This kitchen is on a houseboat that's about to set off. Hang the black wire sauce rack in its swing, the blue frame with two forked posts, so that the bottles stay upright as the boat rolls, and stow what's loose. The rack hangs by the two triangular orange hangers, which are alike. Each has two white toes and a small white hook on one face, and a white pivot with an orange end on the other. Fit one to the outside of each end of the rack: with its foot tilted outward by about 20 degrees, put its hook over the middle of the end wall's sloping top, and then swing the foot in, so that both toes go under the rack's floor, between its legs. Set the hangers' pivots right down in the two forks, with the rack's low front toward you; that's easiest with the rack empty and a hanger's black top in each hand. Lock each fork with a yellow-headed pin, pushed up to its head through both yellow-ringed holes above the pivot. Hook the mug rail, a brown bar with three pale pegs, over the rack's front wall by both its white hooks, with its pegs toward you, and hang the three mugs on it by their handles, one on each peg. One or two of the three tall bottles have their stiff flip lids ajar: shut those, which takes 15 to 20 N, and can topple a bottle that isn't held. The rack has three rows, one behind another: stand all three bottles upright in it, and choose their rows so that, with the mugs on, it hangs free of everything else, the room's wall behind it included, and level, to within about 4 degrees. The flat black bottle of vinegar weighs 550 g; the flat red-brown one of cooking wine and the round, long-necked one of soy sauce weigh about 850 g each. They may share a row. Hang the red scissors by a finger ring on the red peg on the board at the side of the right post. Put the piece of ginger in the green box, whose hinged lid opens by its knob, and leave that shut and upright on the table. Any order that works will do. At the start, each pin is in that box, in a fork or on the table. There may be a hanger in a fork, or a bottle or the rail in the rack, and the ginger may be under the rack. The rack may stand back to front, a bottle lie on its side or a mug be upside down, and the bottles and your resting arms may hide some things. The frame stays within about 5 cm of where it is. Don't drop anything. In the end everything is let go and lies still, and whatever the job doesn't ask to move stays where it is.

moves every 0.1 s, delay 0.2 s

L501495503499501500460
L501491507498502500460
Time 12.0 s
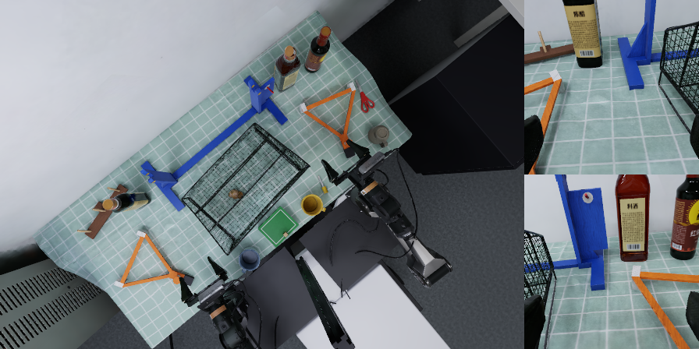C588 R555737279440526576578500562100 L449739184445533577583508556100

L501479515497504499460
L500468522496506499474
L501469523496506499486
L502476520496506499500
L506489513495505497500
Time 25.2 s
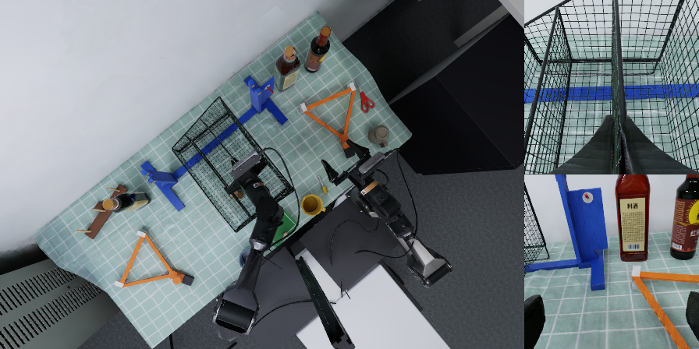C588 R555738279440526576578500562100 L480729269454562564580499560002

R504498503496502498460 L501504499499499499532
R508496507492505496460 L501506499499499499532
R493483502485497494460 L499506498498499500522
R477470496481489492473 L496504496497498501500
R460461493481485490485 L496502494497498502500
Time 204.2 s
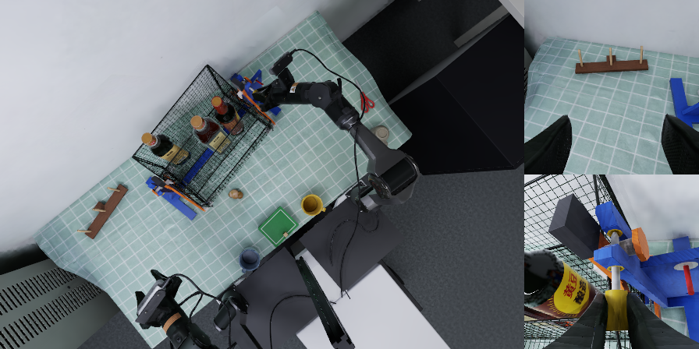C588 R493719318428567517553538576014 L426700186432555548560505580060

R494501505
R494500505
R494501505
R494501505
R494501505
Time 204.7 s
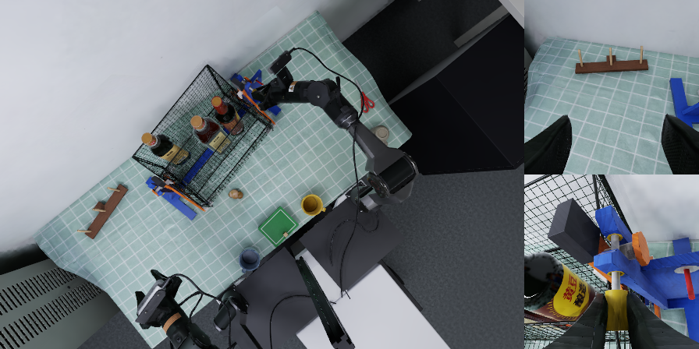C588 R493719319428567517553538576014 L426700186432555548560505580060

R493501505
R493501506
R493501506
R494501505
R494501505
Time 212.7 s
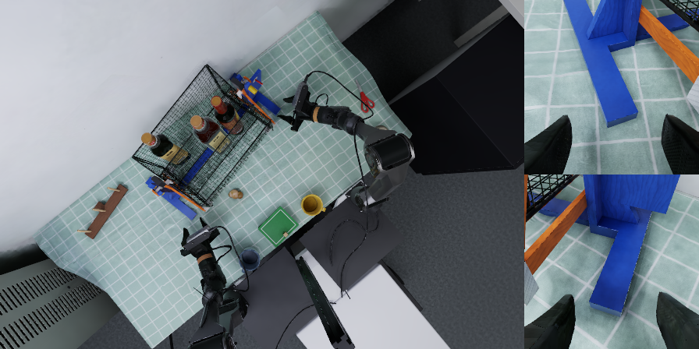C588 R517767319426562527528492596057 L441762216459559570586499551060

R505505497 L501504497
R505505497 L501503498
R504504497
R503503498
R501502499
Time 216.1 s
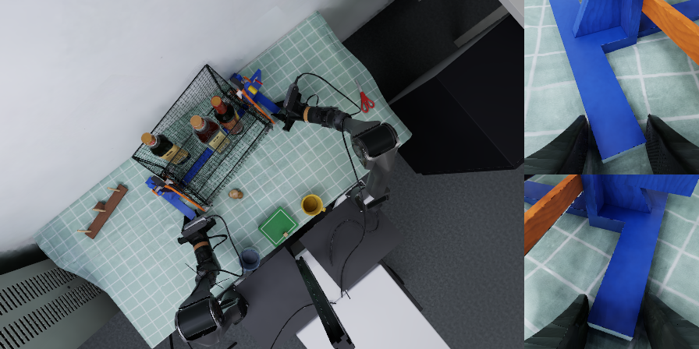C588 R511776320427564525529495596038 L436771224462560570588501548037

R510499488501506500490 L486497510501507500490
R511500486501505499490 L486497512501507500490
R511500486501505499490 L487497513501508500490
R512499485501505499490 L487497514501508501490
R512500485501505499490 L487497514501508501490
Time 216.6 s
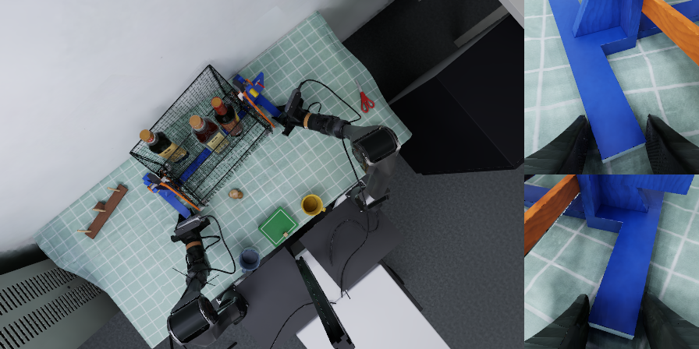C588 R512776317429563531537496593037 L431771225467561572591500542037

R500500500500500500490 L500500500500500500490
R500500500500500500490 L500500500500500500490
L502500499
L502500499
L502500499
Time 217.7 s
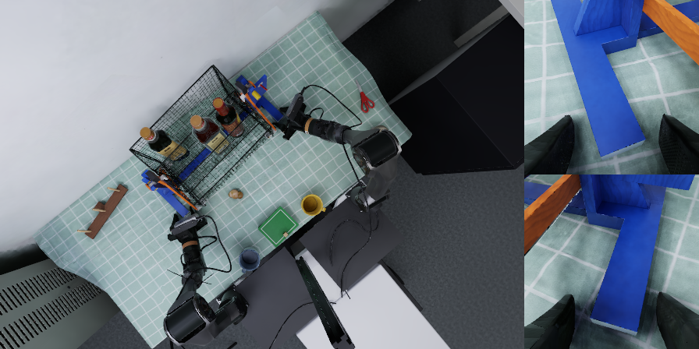C588 R513776314431564534541496591057 L429771226469560573592499540056

R519477492501501500500 L507479483
R524472487502501499500 L509475477498500500500
R522465483510500492477 L495468475497496503500
R517461481517500485477 L481464475496491505500
R514462467520497479487 L465455476495486507500
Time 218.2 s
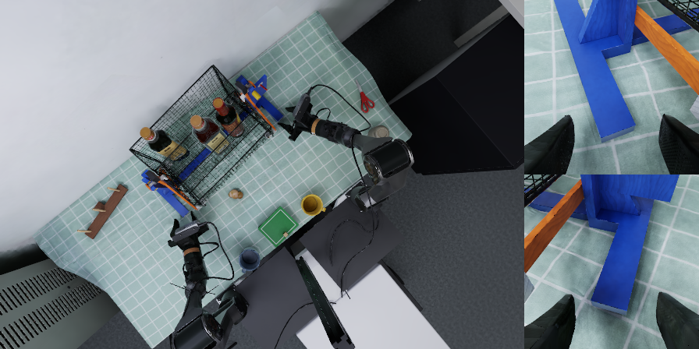C588 R520767312432563537541491591047 L432761220467559574592501540056

R512466451518494476500 L455447476495482508500
R514478434509489478500 L456438473497480507500
R515488422501485480500 L461434469498479506500
R511500422494482484500 L473432462499480503500
R506504443493484490500 L485454472500486501500
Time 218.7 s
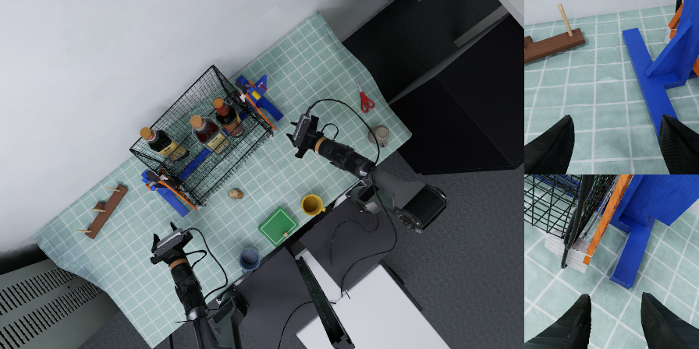C588 R524754296446570546525461589035 L419743212448557563582512556056

R500508440491481492500 L492454470500487500500
R491511431489475493500 L502449465501488499500
R486514420488470492500 L508437458503486498500
R487515415488467493500 L521438457504489497500
R488513413487467494500 L530444457504491496500
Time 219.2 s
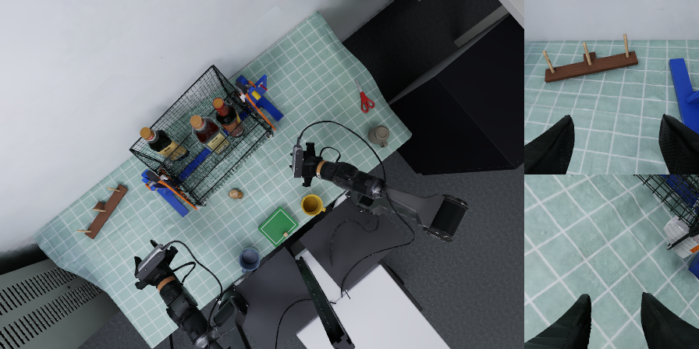C588 R526755269447582523493468595035 L415720201435555552568513572056

R493509413487466495500 L529459466503494496500
R497506412487466496500 L525471474502496497500
R503502414487467497500 L514485485501498498500
R508499415487468498500 L507492491
R509497433490475499500 L502495495
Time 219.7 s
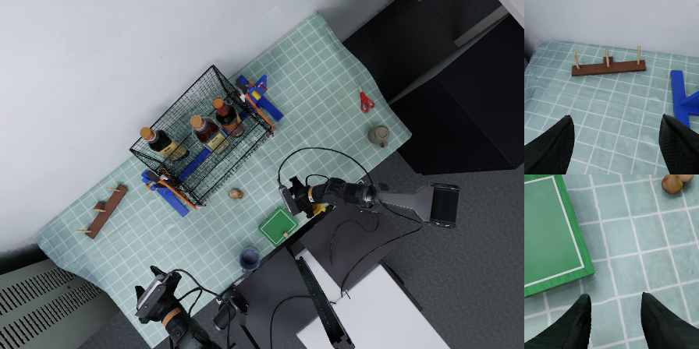C588 R524759235452586484447486584035 L425702188432555549562506578056

R509496449492482499500 L501495497
R506497471495490499500 L500495497
R503499485497495499500 L500495497
R501499493 L500496497
R501500495 L500497498
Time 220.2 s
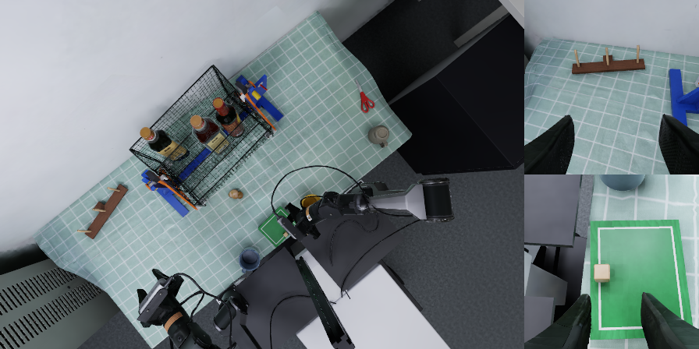C588 R527758215460584463426494567035 L426701187432555549562506578056

R501499495
R501499495
R501499496
R500500498
hold
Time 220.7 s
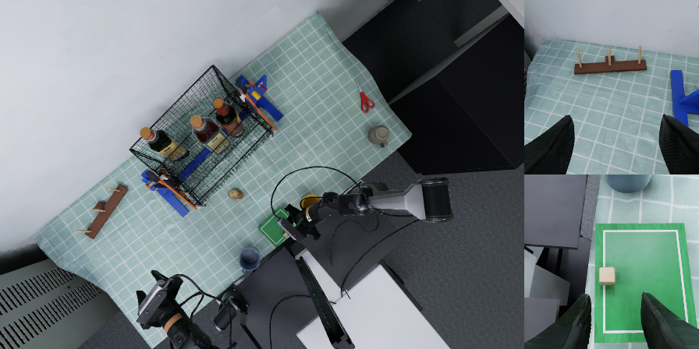C588 R527758214461584462425495566035 L426700186432555549561506579056

hold
hold
hold
R498504496
R495507492499500501500
R492515487
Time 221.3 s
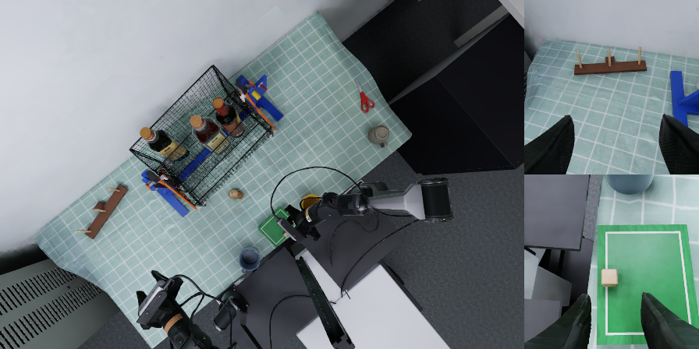C588 R527758213462584461425496566035 L427700186432554549561505579056

R489520486
R490521490
R493520495
R496513499
R499509502
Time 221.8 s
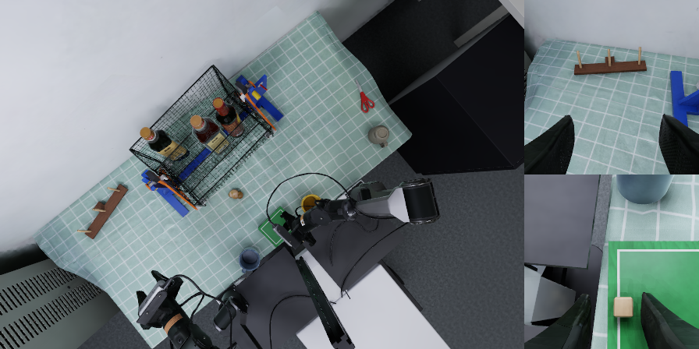C588 R524764207462582458424497565035 L427700186432554549561505579056

R501505503
R502504503
R503504503501501499466
R503504503501501499466
R502503503501501499480
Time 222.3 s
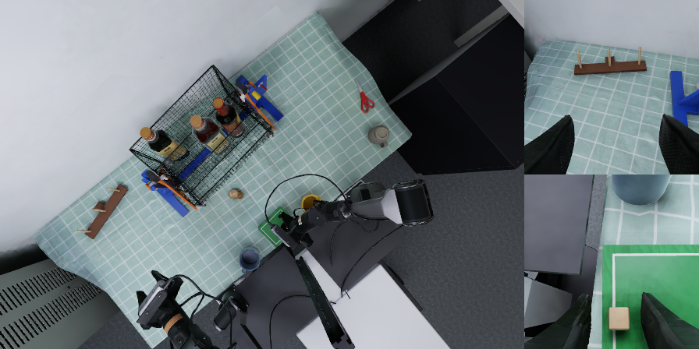C588 R523766206460582460425496566020 L427700186432554549561505579056

R502503502501501499487
R502503502501501499487
R502503502501500499487
R503502501
R503502501
R502502501
R502502501
R501498502496500496490
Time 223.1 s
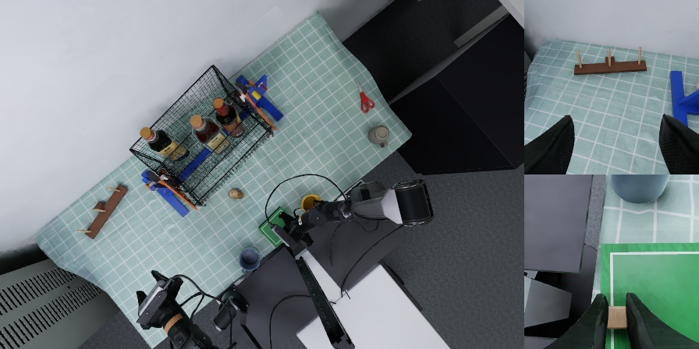C588 R523766207460583460425496566014 L427700186432554549561505579056

R500494502492500492490
R499488503486500486490
R497484503482500482490
R496483504480500480490
R496483505480500480490
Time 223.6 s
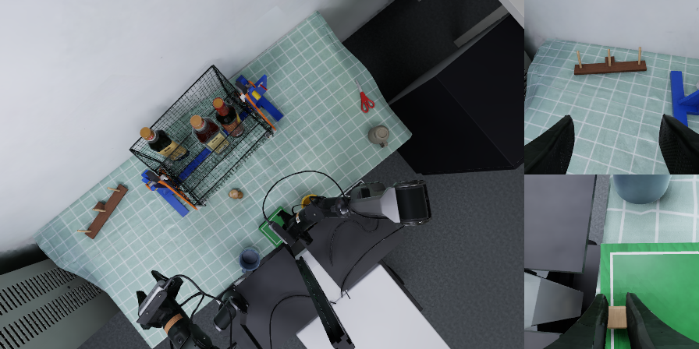C588 R523763207468582453424507565014 L427700186432554549561505579056

R495484506481500480490
R495485506481500481490
R496489505486500486490
R498494503491500491490
R500497501495500495514
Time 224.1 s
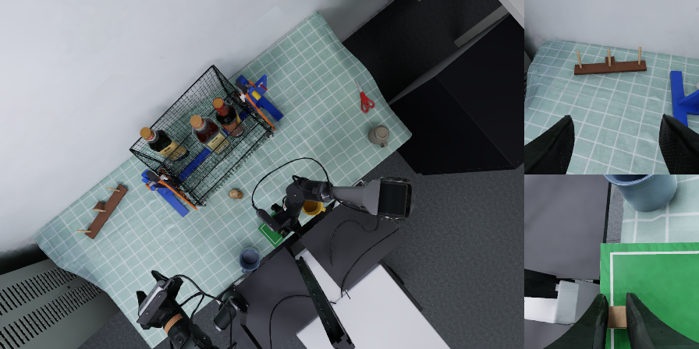C588 R520755210487573433430541559014 L427700186432554549561505579056

R500498500497500497511
R501499500498500498509
R499496500
R499495499
R499495499
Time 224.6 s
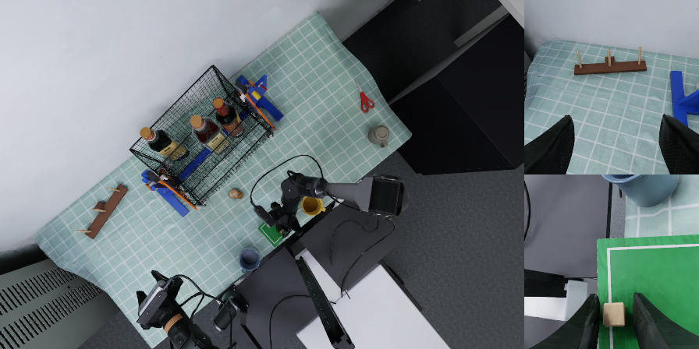C588 R520755210492571430435549558024 L427700186432554549561505579056

R498495499
R497496500
R497497500
R497497500
R498498500
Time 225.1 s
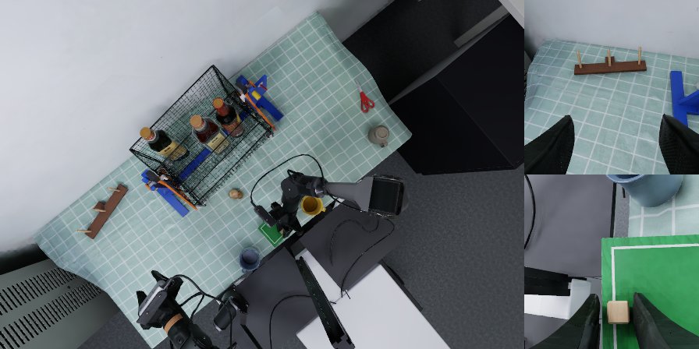C588 R521754210492570429434550556024 L427700186432554549561505579056

R498499500
hold
R497492503
R494486505
R501481501
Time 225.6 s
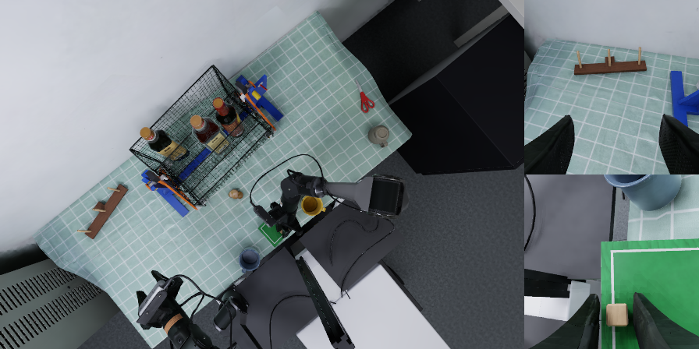C588 R520754210492570429434549556024 L427700186432554549561505579056

R510479496
R519488490510499502500
R524497486518498505500
R523510487529498510500
R517517492537500515500
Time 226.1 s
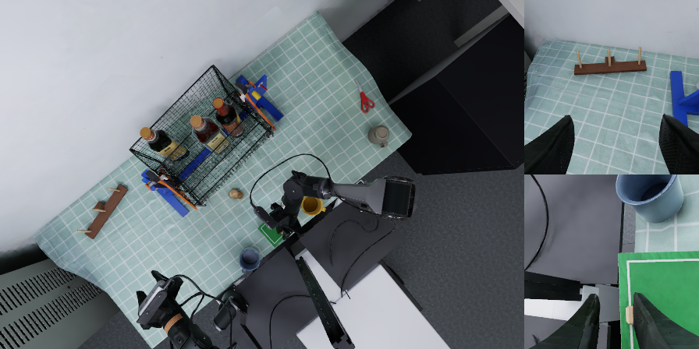C588 R522746208490574433432543559024 L427700186432554549561505579056

R510517497536501517500
R504514500532501517500
R502511500527501516500
R501509498523501514500
R498511499517501512476
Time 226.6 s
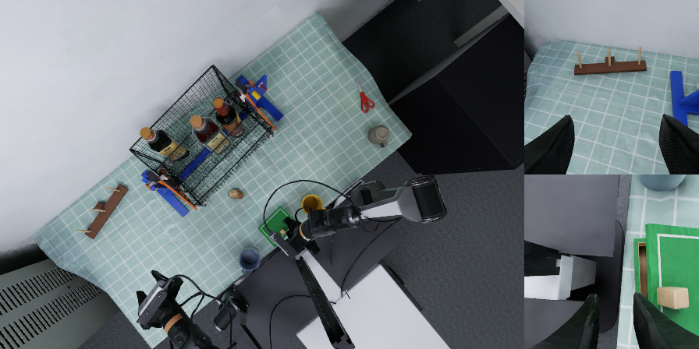C588 R530754205477593472424501565024 L427700186432554549561505579056

R495514500512500510476
R492518503506500507489
R490521505502499504500
R486510508500499503500
R483498512499499503500
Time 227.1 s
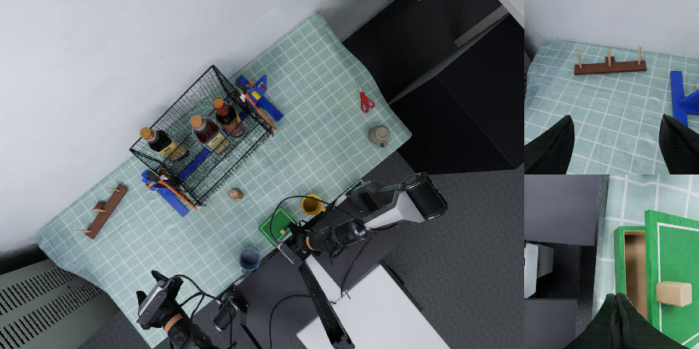C588 R529759206468594489426482565000 L427700186432554549561505579056

R482487513
R480480513
R479478515
R479478516
R478481518
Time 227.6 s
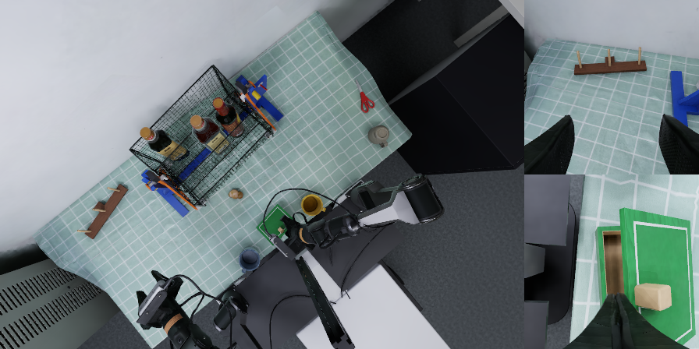C588 R523757213468594489425482564000 L427700186432554549561505579056

R477484520
R476489521
R476494522
R476499522
R476502521501500501500
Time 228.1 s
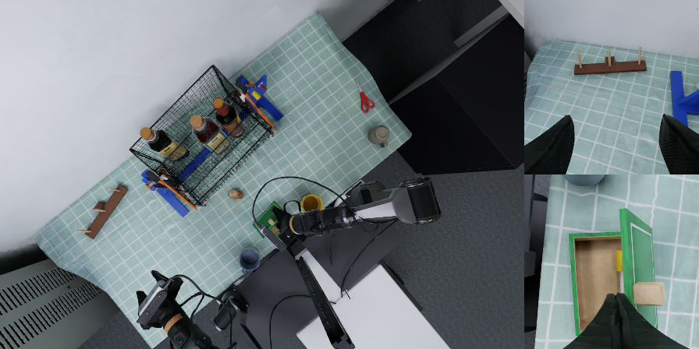C588 R514751221467594488425482564000 L427700186432554549561505579056

R479505518
R483506514
R489504509
R492502504
R494500502
